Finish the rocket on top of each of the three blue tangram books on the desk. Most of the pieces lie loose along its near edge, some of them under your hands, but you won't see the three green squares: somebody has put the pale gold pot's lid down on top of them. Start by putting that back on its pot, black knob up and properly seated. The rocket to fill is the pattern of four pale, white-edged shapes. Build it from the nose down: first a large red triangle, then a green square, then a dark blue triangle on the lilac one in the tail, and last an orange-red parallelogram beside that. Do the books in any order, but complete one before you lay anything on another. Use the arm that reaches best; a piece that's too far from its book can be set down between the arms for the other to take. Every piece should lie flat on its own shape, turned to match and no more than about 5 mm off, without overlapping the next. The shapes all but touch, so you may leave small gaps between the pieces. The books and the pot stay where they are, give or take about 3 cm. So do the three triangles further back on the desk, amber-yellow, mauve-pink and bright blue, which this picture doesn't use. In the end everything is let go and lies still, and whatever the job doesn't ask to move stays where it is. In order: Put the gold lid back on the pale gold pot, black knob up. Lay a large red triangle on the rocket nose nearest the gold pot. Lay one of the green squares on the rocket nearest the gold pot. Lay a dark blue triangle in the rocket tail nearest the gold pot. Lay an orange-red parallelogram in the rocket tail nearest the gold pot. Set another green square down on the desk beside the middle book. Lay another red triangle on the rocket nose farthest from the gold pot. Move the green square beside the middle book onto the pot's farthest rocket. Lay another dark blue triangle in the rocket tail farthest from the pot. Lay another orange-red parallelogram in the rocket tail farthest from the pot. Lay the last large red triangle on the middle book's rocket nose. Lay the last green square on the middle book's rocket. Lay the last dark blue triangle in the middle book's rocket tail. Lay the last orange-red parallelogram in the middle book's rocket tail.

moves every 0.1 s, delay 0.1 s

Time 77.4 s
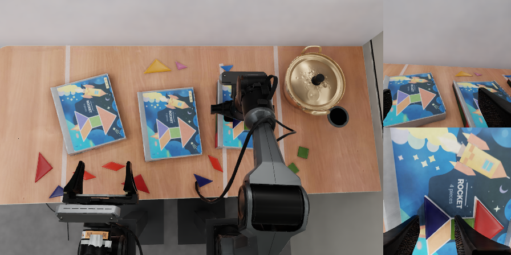C578 R547705295509599495600491498038 L463675261503520598600490499100

R476489453500484505500
R467494438500477506500
R463497435500473507500
R465497439502472507500
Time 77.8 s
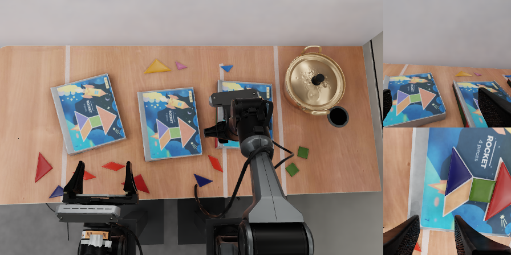C578 R539702276506600495598495520038 L463675261503520598600490499100

R475502458502479506500
R483507474502486504500
R491517490502493503500
R495524498502497502500
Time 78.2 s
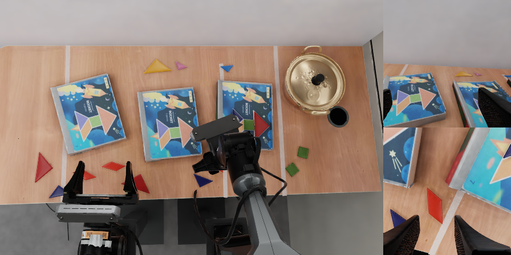C578 R532704264502600496593500538038 L463675261503520598600490499100

R497521501
R497516502
R498508501
R498504501
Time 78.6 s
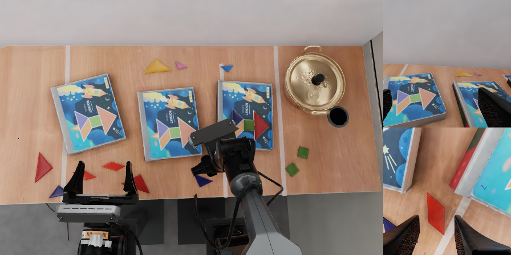C578 R532710264501600498592499538038 L463675261503520598600490499100

R498501500
R498501499
R498501499
R498501499
R498500500
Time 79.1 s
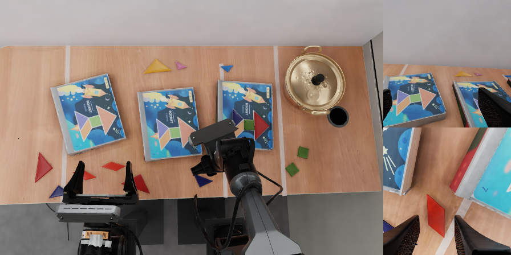C578 R532710264501600498592500539038 L463675261503520598600490499100

hold
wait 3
R500503499
R500505499500499500500
R500507498
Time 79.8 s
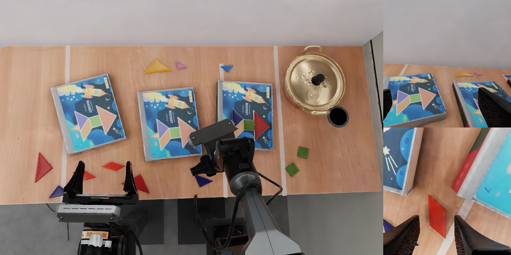C578 R532710264501600498592500539038 L463675261503520598600490499100

R500507499
R500505499
R500504500
R500504500
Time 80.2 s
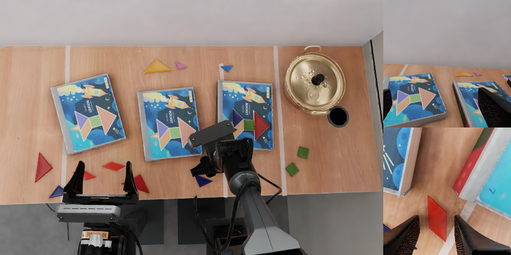C578 R532712264501600498592500539038 L463675261503520598600490499100

R500504500
R500503499
hold
hold
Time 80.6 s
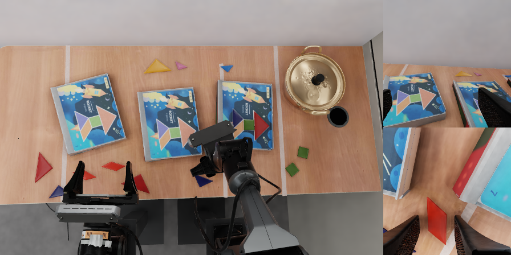C578 R532713264500600498592500539038 L463675261503520598600490499100

hold
R500501499500499500474
R500501499500499500474
R501501499500499500486
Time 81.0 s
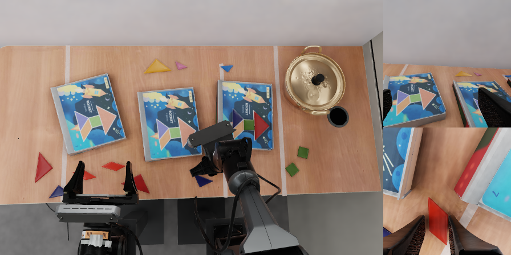C578 R531713264500600498592501540020 L463675261503520598600490499100

R501501499500500500493
R501501499500500500493
R501501499500500500493
R501496499
R501491499
R501475499
R501461500
R503462505500507500490
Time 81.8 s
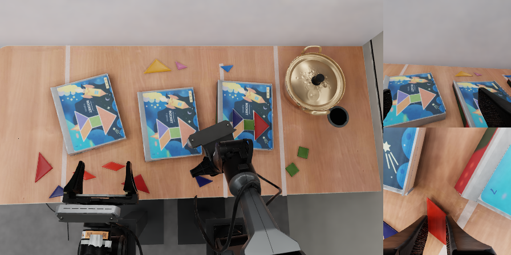C578 R531708264500600498591500541020 L463675261503520598600490499100

R506470508500512500490
R512482516501527502490
R517489524502539503490
R522493532502551504490
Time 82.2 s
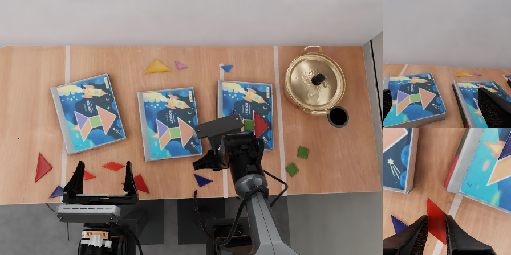C578 R534702268499600500598501520019 L463675261503520598600490499100

R524495537501557505490
R524495539501558506490
R524495539500557507490
R521496534500548506490
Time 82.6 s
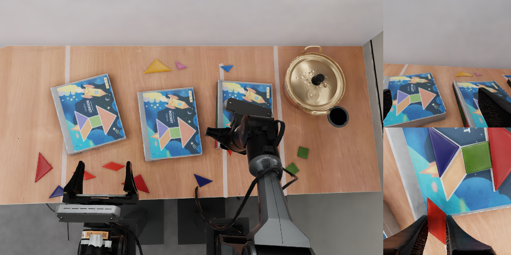C578 R541702278495600502594505467019 L463675261503520598600490499100

R517496528500540505490
R511500518500526503490
R507503511500516502490
R504505506500508501490
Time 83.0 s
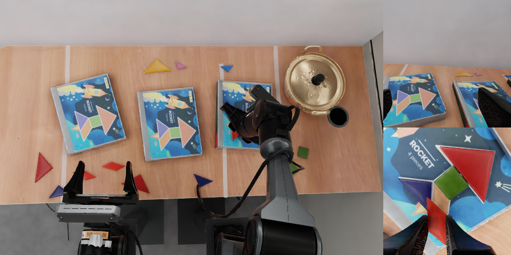C578 R546704285492600503572508431019 L463675261503520598600490499100

R503504506501505501490
R502501505502503500490
R502499504
R502498502
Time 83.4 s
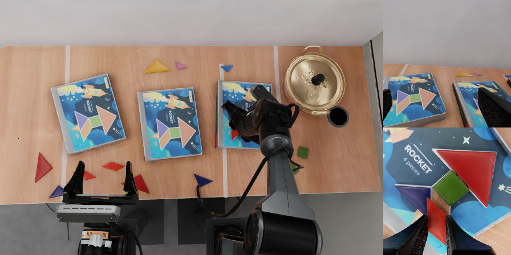C578 R546705286491600504571509430019 L463675261503520598600490499100

R502498501
R502498501
R502498501
R501498501
R501498501
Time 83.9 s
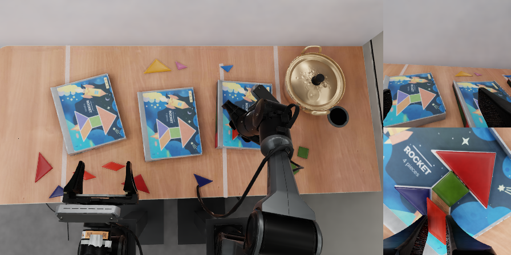C578 R546705286491600504570509429019 L463675261503520598600490499100

R501498501
R501498501
R500498501
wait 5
R501500501
R502502501
R502504501
R503505501499501501490
R502506501
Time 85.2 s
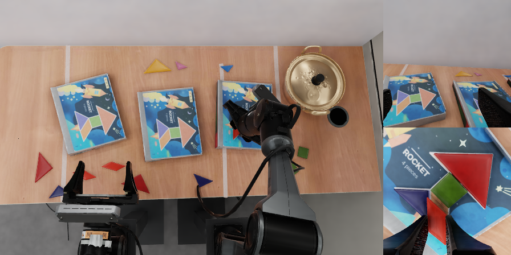C578 R547705287491600505569509428020 L463675261503520598600490499100

R502506501
R501505501
R501504501
R500504501
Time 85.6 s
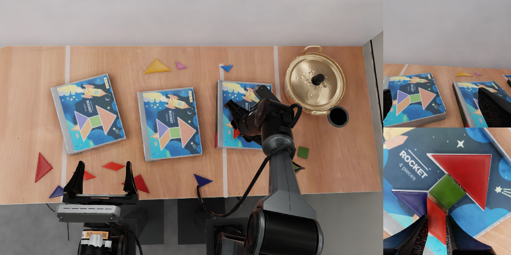C578 R547705287491599504568509427020 L463675261503520598600490499100

R500504501
R500503501
R500502501
hold
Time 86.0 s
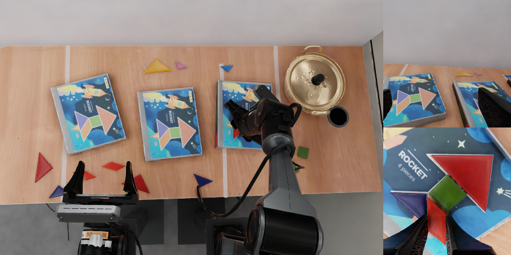C578 R547706287491599504568509427020 L463675261503520598600490499100

hold
hold
hold
R500500500500500500514
R500500500500500500510
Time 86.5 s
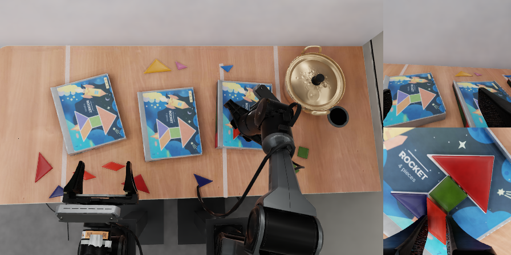C578 R547706287491599504568509428023 L463675261503520598600490499100

R500500500500500500506
hold
hold
hold
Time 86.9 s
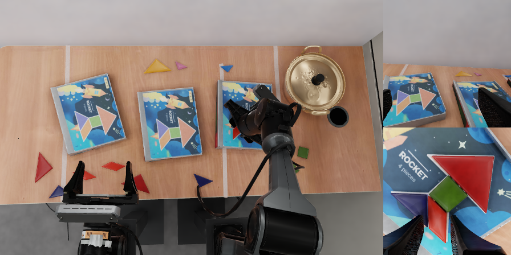C578 R547706287491599504568509428030 L463675261503520598600490499100

R500496500
R500492500
R501489499
R501486497
R512487487499500499500
R524488479498500498500
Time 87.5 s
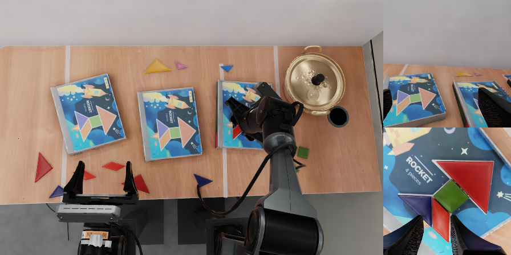C578 R548703288491599506568510428030 L463675261503520598600490499100

R542492465497501497507
R555497454495502496507
R562500447494504496510
R564500445493505496507
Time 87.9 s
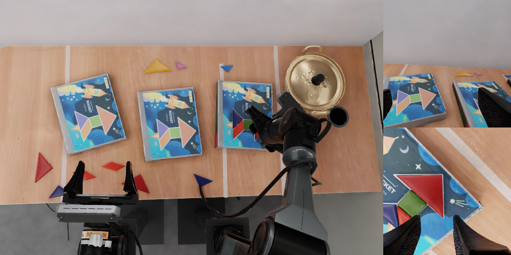C578 R565701278494600505565508424039 L463675261503520598600490499100

R560504448494505496508
R555509450494505497506
R538518463495503498500
R523527475496501499500
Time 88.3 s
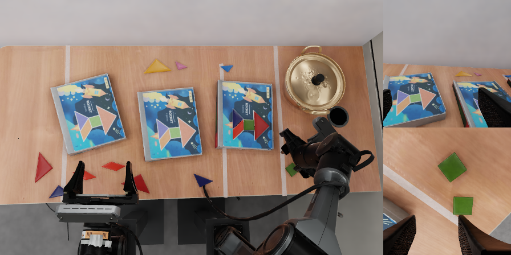C578 R585703263498600501559502419047 L463675261503520598600490499100

R509525487
R503519492
R500510495
R499506495
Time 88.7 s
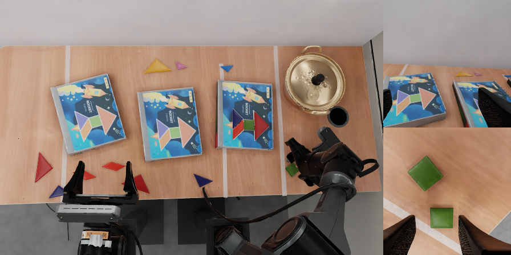C578 R587709261498600500559501419047 L463675261503520598600490499100

R498504495
R498503495
R498503495
R498503495
R498503496
